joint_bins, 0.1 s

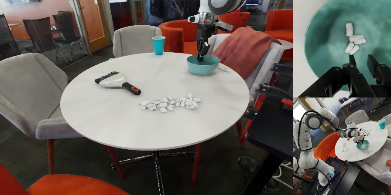R joints -30 36 13 -125 -19 162 -44, 532 -133 78, 4 1 -100, -66 75 -1, 27. Camera 184 625 371, 60 -58 -55, -73 -68 -7

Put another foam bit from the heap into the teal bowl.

131 127 128 127 129 127 132 75
